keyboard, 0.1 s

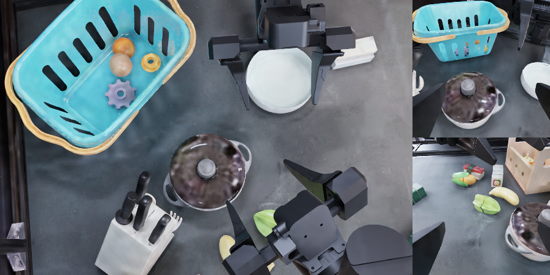R 106 605 197, 8 45 -89, -100 2 -8, 86. L 74 583 72, -51 46 73, 82 -1 57, 86. Camera 764, 1 97 23, 100 -1 0

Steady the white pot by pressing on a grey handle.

esc
